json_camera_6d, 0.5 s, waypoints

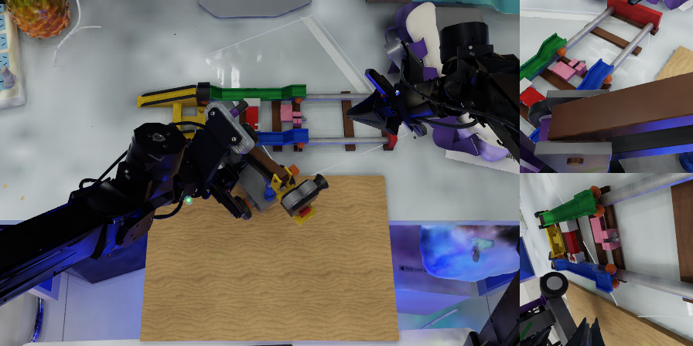R 144 -93 859, -75 7 66, 62 45 65, 0. L -30 -25 824, 66 -28 70, 61 74 -28, 22. Camera 855, 1 -37 -93
{"right": {"position": [0.144, -0.093, 0.859], "rotation": [0.250, -0.892, 0.377, 0.616, 0.446, 0.649], "gripper": 0.000}, "left": {"position": [-0.030, -0.025, 0.824], "rotation": [0.437, -0.610, -0.660, 0.613, 0.740, -0.278], "gripper": 0.022}}

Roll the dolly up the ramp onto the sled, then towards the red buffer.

{"right": {"position": [0.145, -0.093, 0.859], "rotation": [0.243, -0.895, 0.375, 0.614, 0.441, 0.655], "gripper": 0.000}, "left": {"position": [-0.090, -0.051, 0.813], "rotation": [0.322, -0.681, -0.657, 0.777, 0.587, -0.228], "gripper": 0.000}}
